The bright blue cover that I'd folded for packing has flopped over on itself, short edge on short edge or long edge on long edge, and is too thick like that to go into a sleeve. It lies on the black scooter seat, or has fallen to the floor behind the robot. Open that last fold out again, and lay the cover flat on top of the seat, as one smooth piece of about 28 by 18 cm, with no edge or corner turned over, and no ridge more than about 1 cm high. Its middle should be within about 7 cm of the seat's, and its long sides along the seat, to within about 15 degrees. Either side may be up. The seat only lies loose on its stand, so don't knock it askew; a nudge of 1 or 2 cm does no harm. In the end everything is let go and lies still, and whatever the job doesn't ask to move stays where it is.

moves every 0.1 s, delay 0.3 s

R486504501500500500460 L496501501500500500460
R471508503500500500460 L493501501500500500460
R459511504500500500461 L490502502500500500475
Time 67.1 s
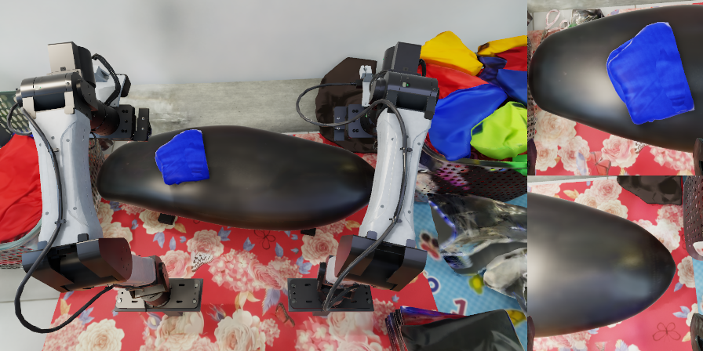C557 R552638369499587549600501500098 L424638367498587550600502500098

R471504502502503500481 L492502503
R475501502504506500490 L493503504
R474501503505506499500 L493503504
R465505503504505499500 L491502505
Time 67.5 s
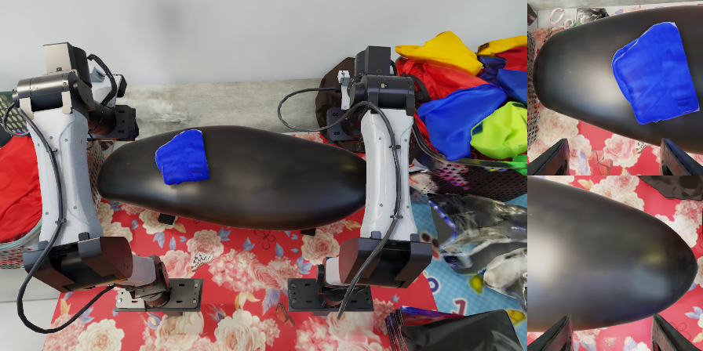C557 R541643370495589545600503506045 L421638367496587549600503502056

R473502504504505500500 L494502505501503499500
R476502505504507500500 L494502506501503499500
R474504506504507500500 L494501506502503499500
R466509507503505499500 L491501506502503499500
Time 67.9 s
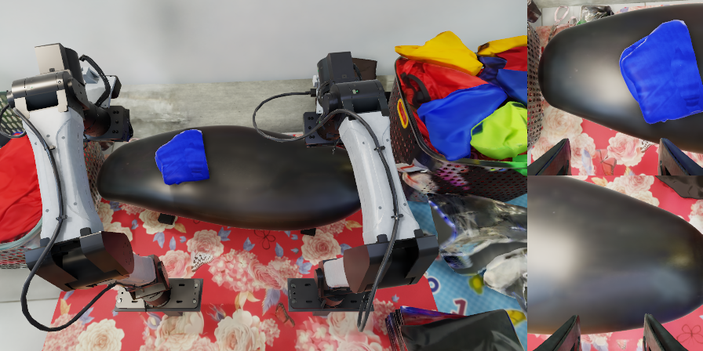C557 R527646370494589545600503507040 L418639367496587548600503503055

R473509507502505499500 L494501506502503499500
R474510509502506499500 L494501507502503499500
R472510510502507499500 L494501507502503499500
R464511509502505500500 L491502507502503499500
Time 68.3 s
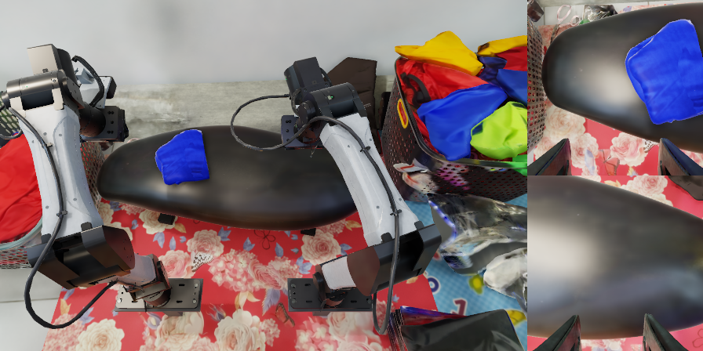C557 R516648370494588547600503507040 L415640367496588548600503503055

R472509509502505500500 L493501507502503499500
R473507509503506500500 L493501507502503499500
R471506509503506500500 L493500507502503499500
R463508509503504500500 L491500507502503499500
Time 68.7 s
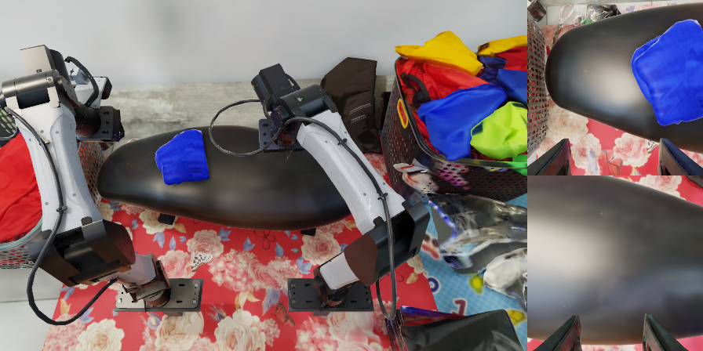C557 R507652371494589546600503506040 L412641368496588548600503503055

R471504510503504500500 L494499507503503499500
R471500512505504501500 L494498507503503499500
R468498513506505501500 L493497507504503499500
R460501512506504501500 L490498507503503499500
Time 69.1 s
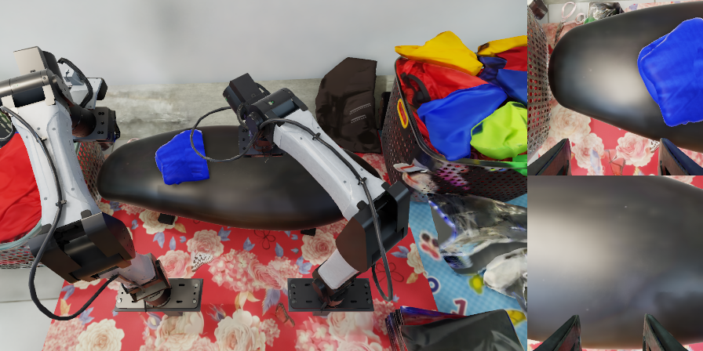C557 R496657371496590544600502505040 L409642368496588547600503503055

R470500511505503501500 L493497507503503499500
R472502511504503501500 L493497508503503499500
R470501511504503501500 L493495508504503500500
R461503513504502501500 L490494508504503500500
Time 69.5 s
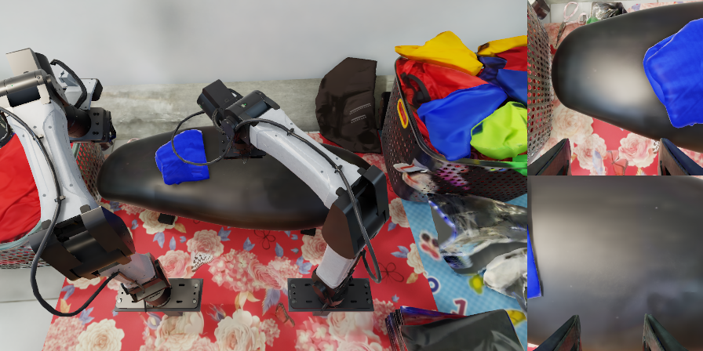C557 R483661372495590544600502505040 L406643369497588547600502503055

R468503509504501501500 L492493508505503500500
R470505509504500501500 L492493508505503500500
R469504510504499501500 L492493508505503500500
R460507511504498501500 L491494508504503500500
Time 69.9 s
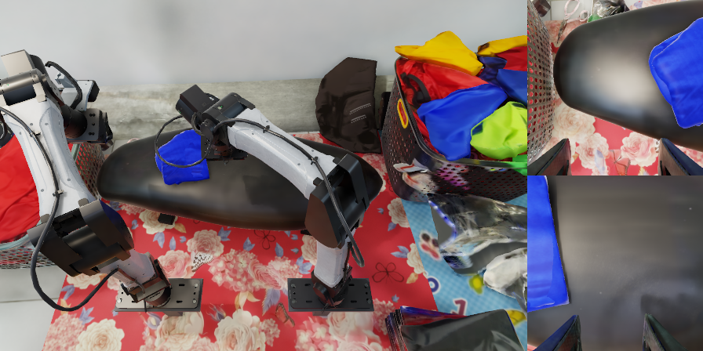C557 R472665373494590544600503506040 L403645369497589546600502503055

R467506509503498501500 L492494508504503500500
R468508509503498501500 L492493508504503500500
R467507509503498501500 L491493508505503500500
R458509510503497502500 L490493508505503500500
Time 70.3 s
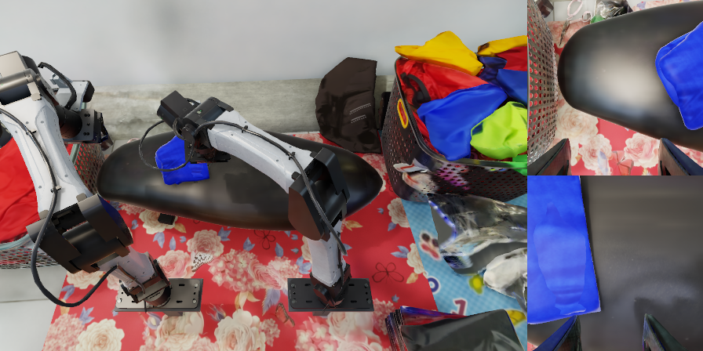C557 R464668374493590544600504509040 L401645370497589546600502503055

R467508507502498501500 L493493508504503500500
R468510506502498501500 L492493508504503500500
R467510507502497501500 L491493508505503500500
R462511508502497501500 L490494507504503500500
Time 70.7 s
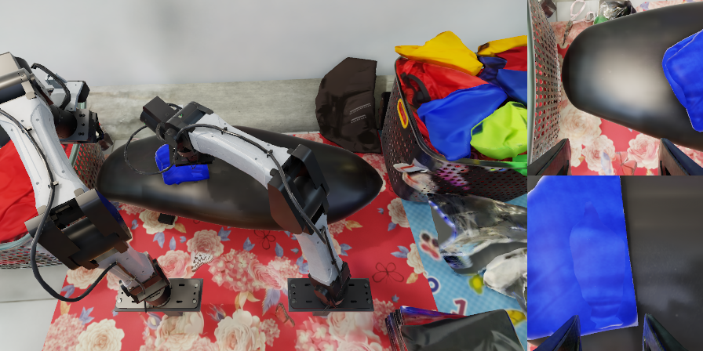C557 R453673376490589544599505513040 L398646370497589546600502502055

R468510506501497501500 L492494507504503500500
R474510504501497500500 L494493508504503500500
R479507503 L495493507504503500500
R478505503500498501500 L495493507505502500500
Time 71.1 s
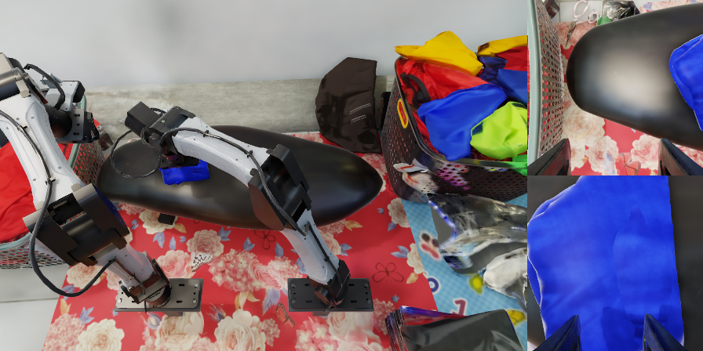C557 R443677377488589544599505516040 L395646371497589546600502502055

R480506501500497500500 L495493506504502500500
R485508499 L496493506504502500500
R489508498499498498500 L496494506504502499500
R490507498498498498500 L497494506504502499500
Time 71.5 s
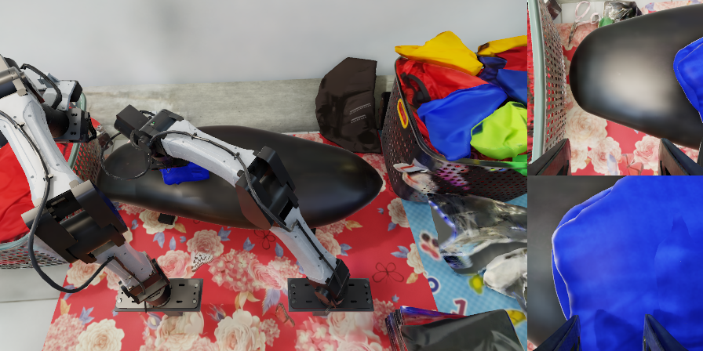C557 R436679379486588544598507518040 L394646371497588547600502502055

R491507498498498498500 L497493506504502500500
R493507497498498498500 L497493507504503500500
R494509495498498497500 L497492507504503500500
R495508495498498497500 L497493506504502500500
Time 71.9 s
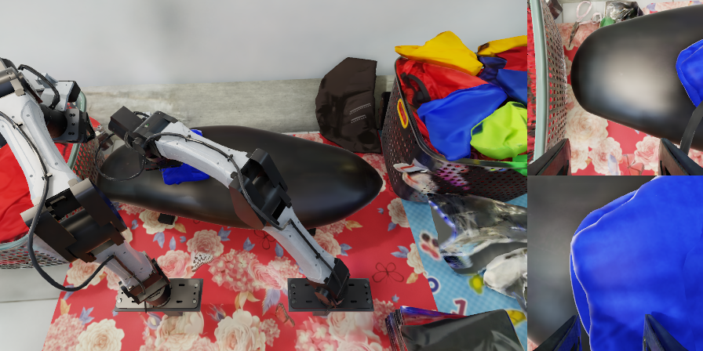C557 R432681380484588545598508519040 L393647371497588547600502502055

R497506495498498497500 L498493505504502500500
R499505495498498497500 L499493505504502500500
R501504495498498497500 L499493505504502499500
R500504496498498497500 L499493505504502499500
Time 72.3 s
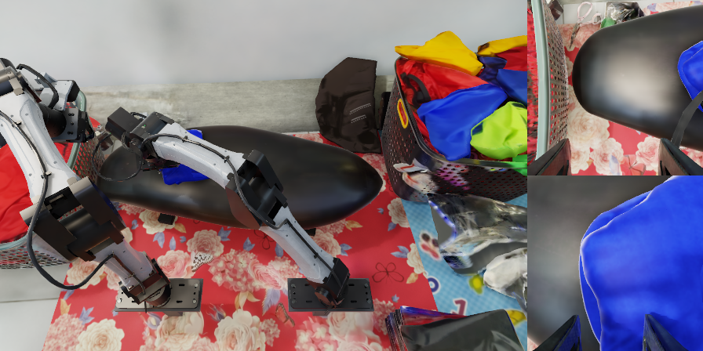C557 R430682380483588545598508520040 L392647372497588547600502502055

R500504496498498497500 L499494505503502500500
R500504496498498498500 L501496503
R501504496 L501498502
R501503497
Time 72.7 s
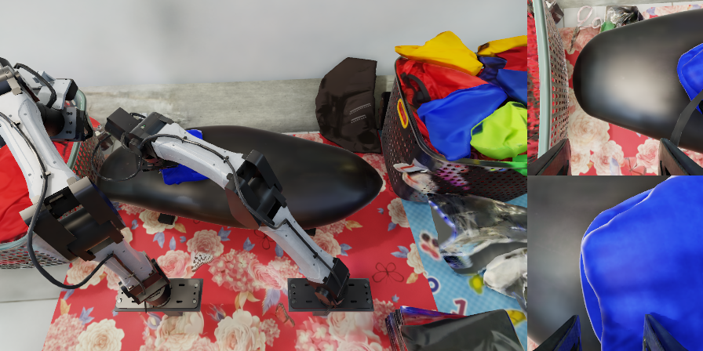C557 R429682380484588544598508520040 L391645373498587549600502501055

R501502499
hold
hold
hold
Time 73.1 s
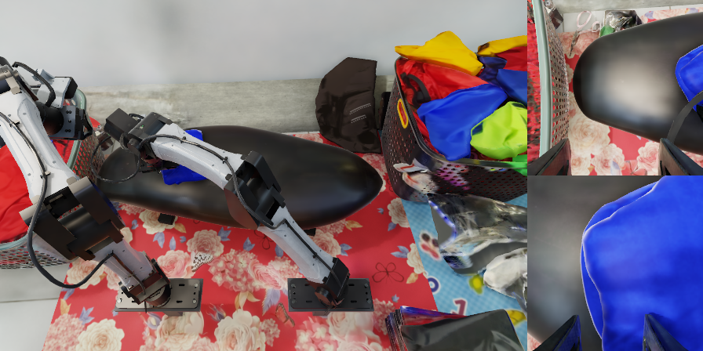C557 R429683378484589543597507521040 L392645373498587550600502500055

R500505500499501499500
R500509499498501498500
R500511499498501498500
R500510498497501498500
R500510498497501498500
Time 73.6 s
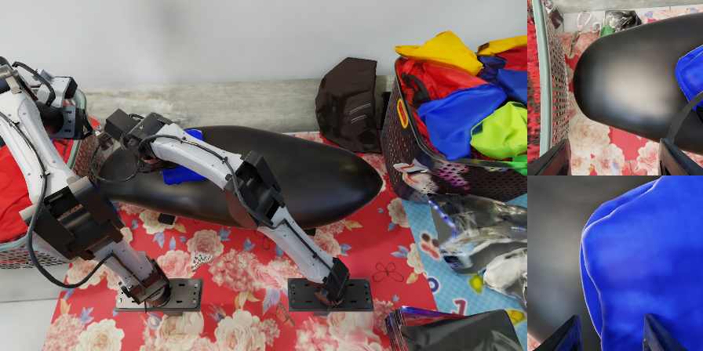C557 R430683378485589542597506522040 L392645373499587550600502500055

R500511497496501498500
R501511497496501498500
R501510497497501499500
R501509497497501499500
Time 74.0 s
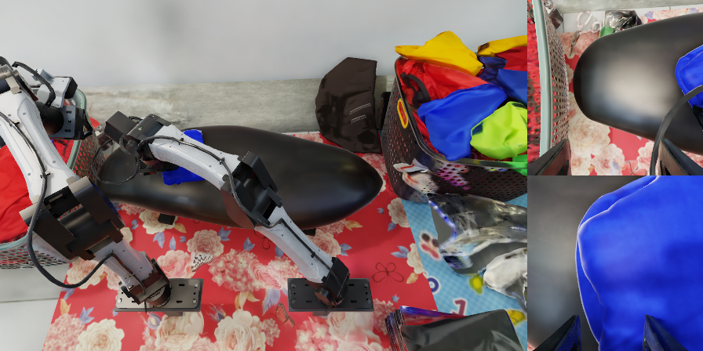C557 R429686378487590541598504522040 L392645373499587550600502500055

R501508497497501499500
R501508497497501499500
R501508497497501500500
R500508497
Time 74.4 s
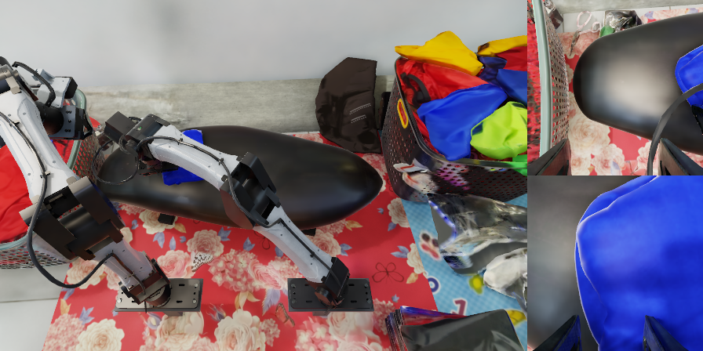C557 R429686378487591540598504522040 L392645373498587550600502500055

R501508497
R502508498
R502507498
R502507498
R502506498
R502505499
R501503499
R501502499
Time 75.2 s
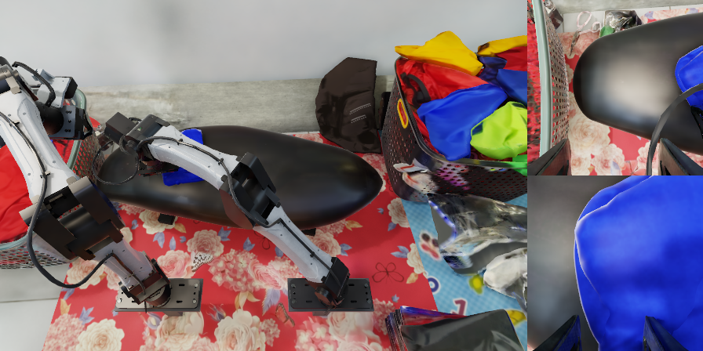C557 R429687378488591540598504521040 L392645373498587550600502500055

hold
hold
hold
hold
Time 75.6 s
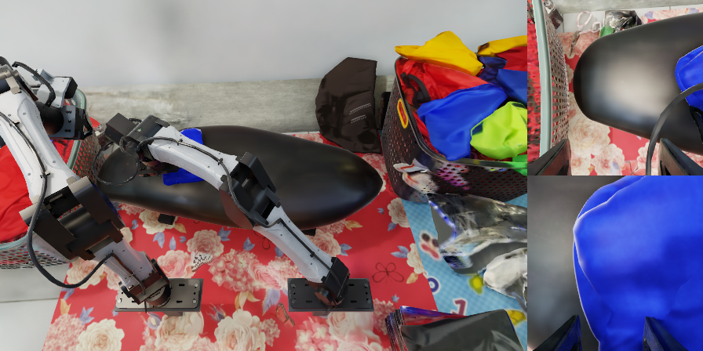C557 R429688378488591539598504521040 L392645373498587550600502500055

R501501500500500499460
R501501500500500499460
R502501500500500498483
R505500500500500497492
R505499500500500498492
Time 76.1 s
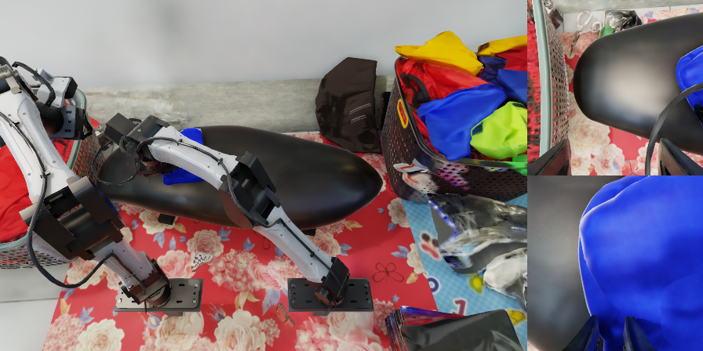C557 R428688378486591539598506521013 L392645373498587550600502500055

R505498500500500498492
R504498499
R504498499
R504498500
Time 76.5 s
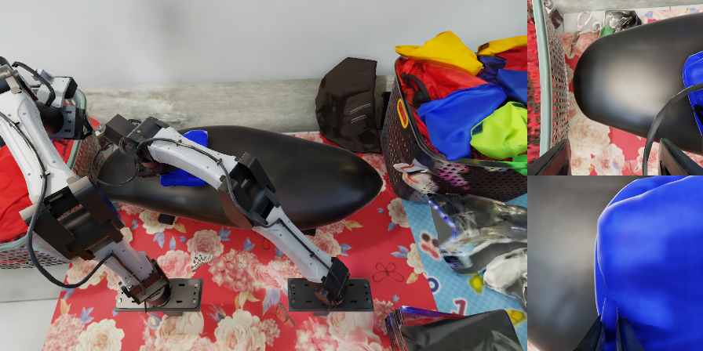C557 R428688377486591538597506521009 L392645373498587550600502500055

R504498500
R503498500
R503498500
R502498500
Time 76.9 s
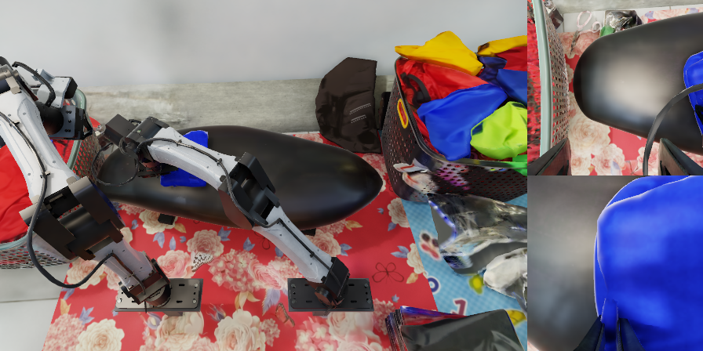C557 R428688377486591538598506521009 L392645373498587550600502500055

R502498500
R502498500
R501498501
hold
hold
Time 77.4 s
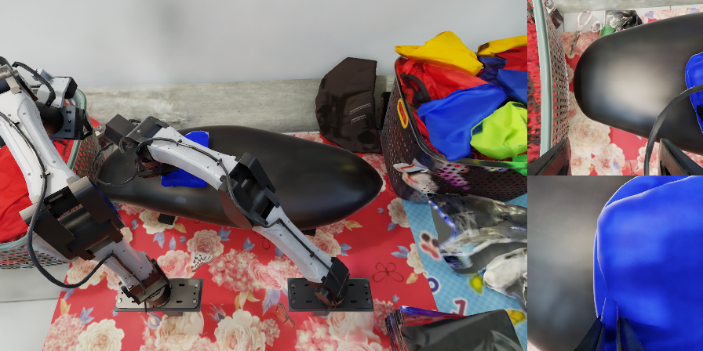C557 R429688377487592538598505521008 L391645373498587550600502500055

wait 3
R501492501500500508492
R502486502499500516492
R502479502498500524492
R501473504497500529492
R497470507498501534492
R491465509500501537492
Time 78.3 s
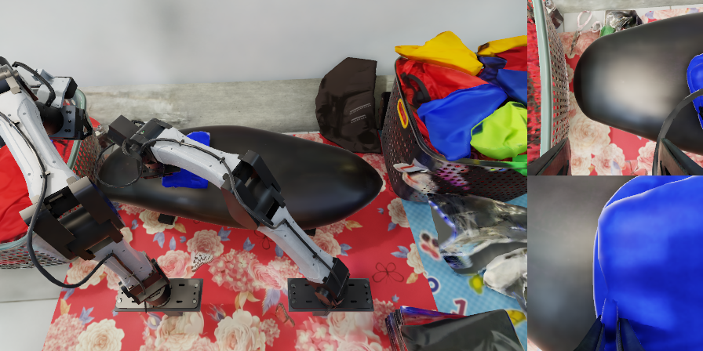C557 R430688376483591538597509522008 L391645373498587550600502500055

R489460510501501539492
R487455512503501541492
R488451512504500543492
R488447513505500544492
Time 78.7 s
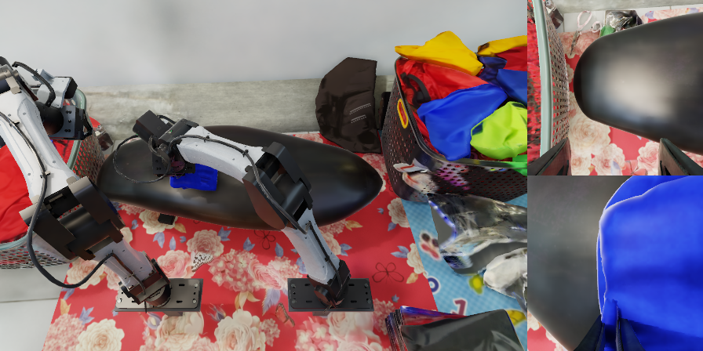C557 R436686375467589532594528519008 L391645373498587550600502500055

R488442514507500545492
R488437514508500546492
R490434514510500546492
R493430514511500547492
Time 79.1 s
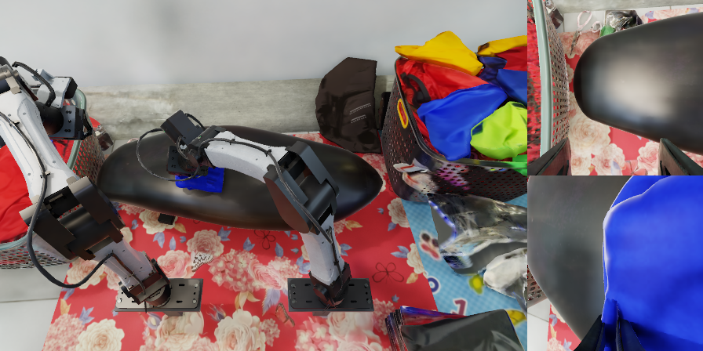C557 R441685375447580528585551514008 L391645373498587550600502500055

R496428514512500547492
R499425513513499547492
R503424511514499547492
R500427510515498539492
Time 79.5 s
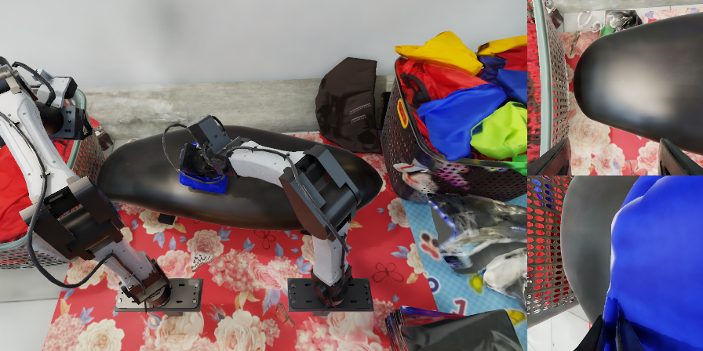C557 R445682377427562530566575507008 L391645373498587550600502500055

R503426508516498538492
R509425507516498539492
R518424505517498543492
R514426504518498536492
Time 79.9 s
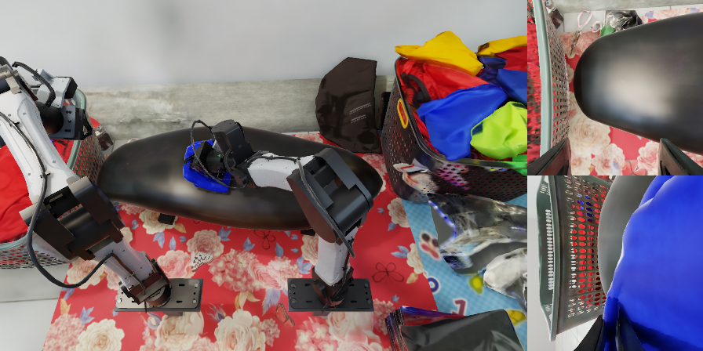C557 R448679378416544532548588503008 L391645373498587550600502500055

R518426501519498536492
R522428498519497537492
R532434496519498536492
R535441495519498531492
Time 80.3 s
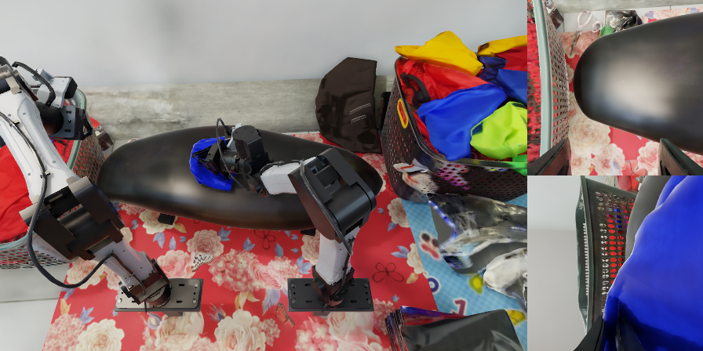C557 R454676381410525536527596499008 L391645373498587550600502500055

R532442491520497527492
R526443488522496521492
R522449486521496516492
R518454485520496512492
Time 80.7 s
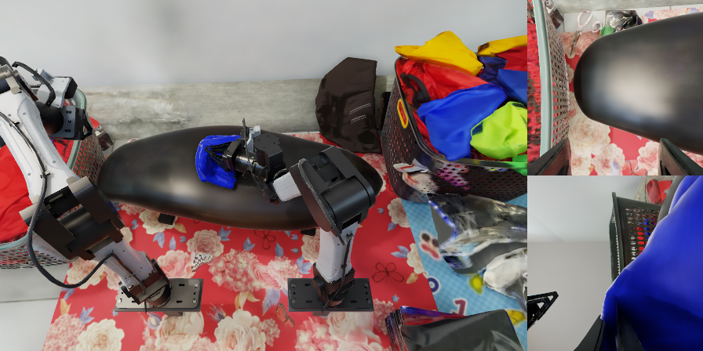C557 R464672384409506542506600498008 L391645373498587550600502500055

R516457484520496510492
R514458485519496509492
R513459485519496508492
R513461485518496507492
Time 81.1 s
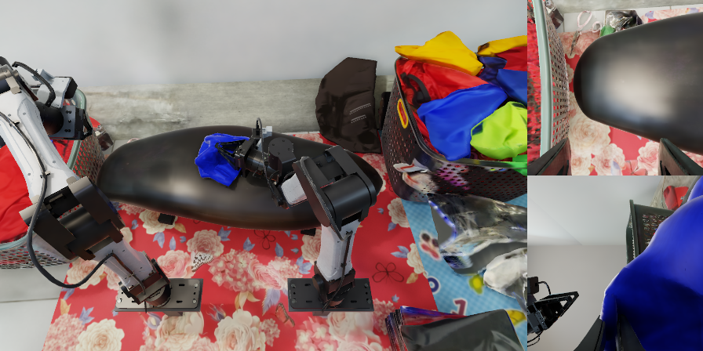C557 R471670384410498544497600500008 L391645373498587550600502500055

R513461484518496507492
R512461484517497507492
R509460484517496507492
R506460485517496507492
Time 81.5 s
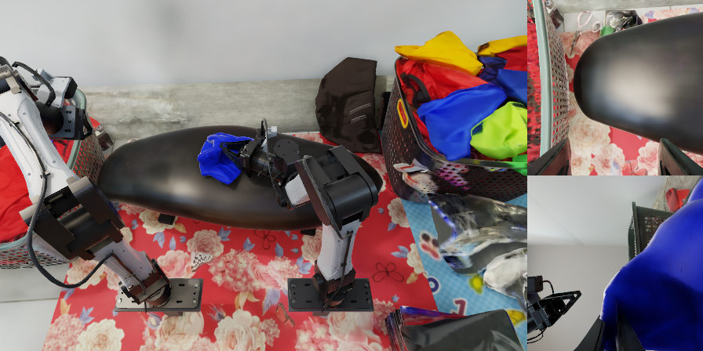C557 R474670384410497544497600501008 L391645373498587550600502500055

R505459485518496507492
R504459485518496507492
R504459485518496507492
R504459485518496507492
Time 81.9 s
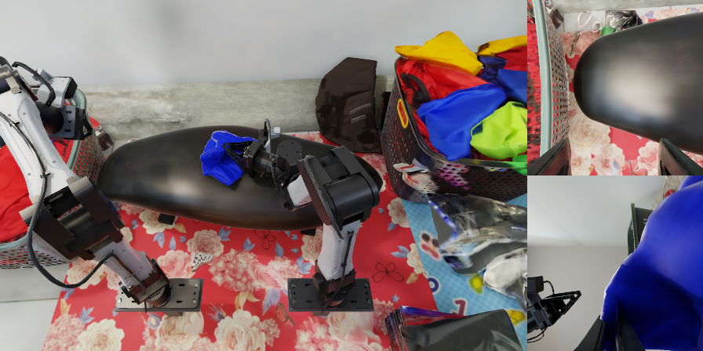C557 R475670384410497544497600501008 L391645373498587550600502500055

R504461487517496506492
R502465490516497506492
R501471493514498505492
R500477495512499504492
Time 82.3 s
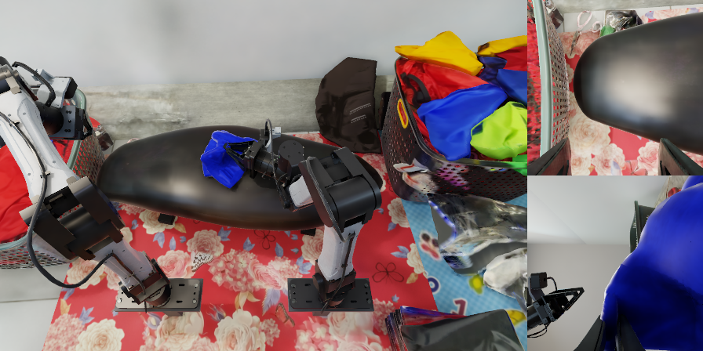C557 R476668383410495543496600503008 L391645373498587550600502500055

R501481497510500504492
R501484498509501503492
R501488499507501503492
R501492499504501502492
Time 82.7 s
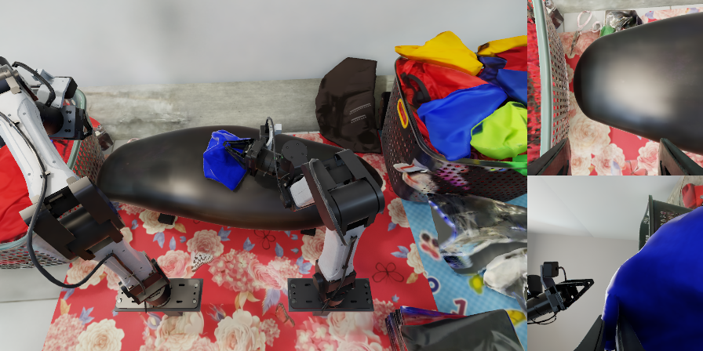C557 R476663381409490540493599509008 L391645373498587550600502500055

R500496500
hold
hold
R499502501
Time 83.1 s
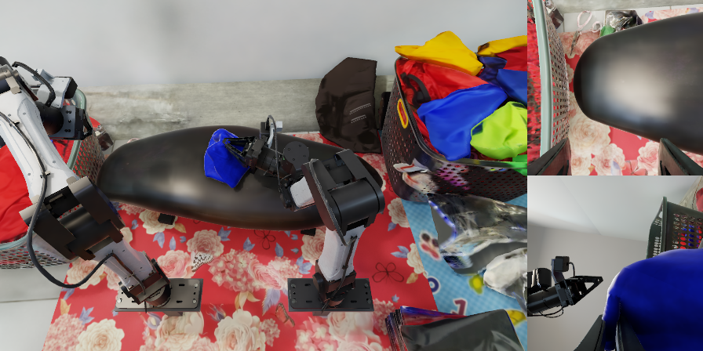C557 R477660380409484539490598516008 L391645373498587550600502500055

R499502501
R499502501
R500502501
R500502501
R500502501
R500502501
R500502502
R504495500498503502492 L512503502503507497500
R508489498498506504492 L523507504506514495500
R513486495498508504492 L535510506508520493500
R516484495500508504492 L542508507511524493500
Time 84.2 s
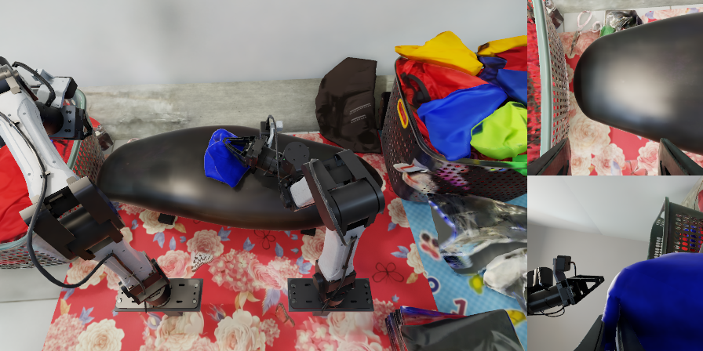C557 R477659380409484539490598516008 L391645373498587550600502500055

R518487496500508504492 L546501509515527494500
R519493497499507503492 L547498509517528494500
R522495498499507502492 L546498509517528493500
R524494497500506502492 L547500508516528492500
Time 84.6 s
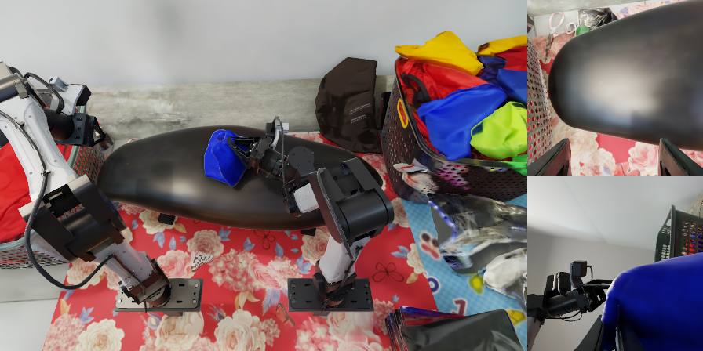C557 R480655377413480545487598517008 L400651375514585551598494483055

R524495496500505501492 L547500508516528492500
R523498496500504499492 L548500507516528492500
R522500495500503498492 L548500506516527491500
R520503494500501497492 L547500505516527491500
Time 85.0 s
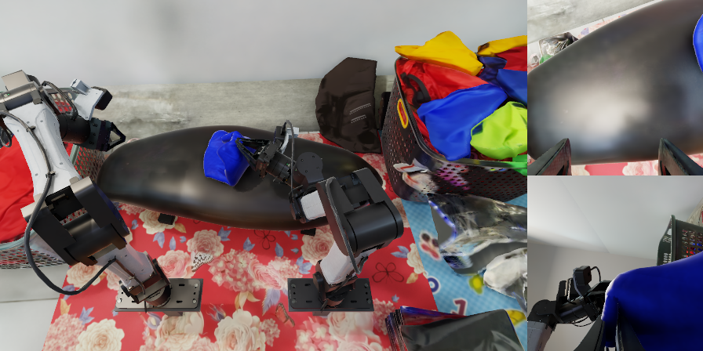C557 R486655376416480550486598516008 L410654377530579553592491462055

R519509493499500496492 L547502505515527490500
R518512493498499495492 L546503505515527490500
R517513493498498495492 L546506505514527489500
R516514493498498494492 L545509505512526488500
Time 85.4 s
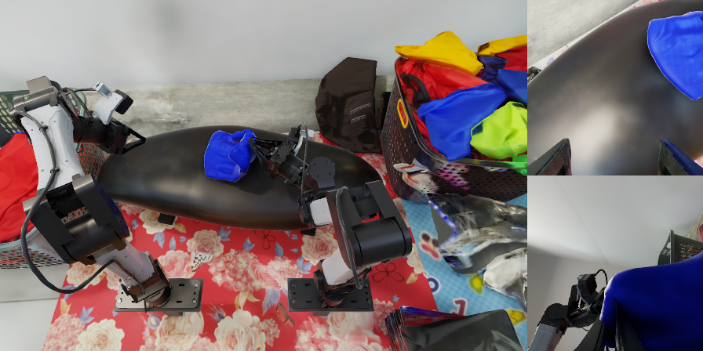C557 R494653375419479555487598518008 L422656380548571551579491439055

R514516494498497494492 L542509504511525488500
R511515494498497494492 L538507502510522489500
R509514494499497494492 L533505500509519489500
R504511495499497495492 L524502498506513491500
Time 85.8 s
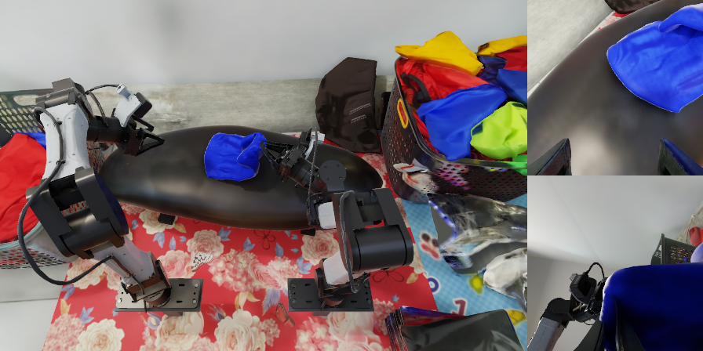C557 R501657374420483557491598517008 L435659383566561543558494419055

R504510495499497496492 L521502498505511491500
R503509496499497496492 L519502497504510491500
R504510497499497496492 L520502497503510491500
R504510497499497496492 L519502497502509492500
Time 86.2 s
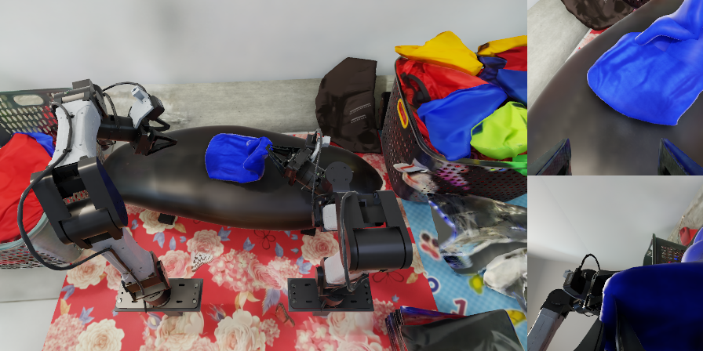C557 R504659374419486557494599516008 L441660385573556538547499411055

R504510497499498496492 L518501496502508492500
R504511498499498496492 L518500496502508492500
R503512498498498497492 L517500496501508492500
R502511498498498497492 L515500496500506492500
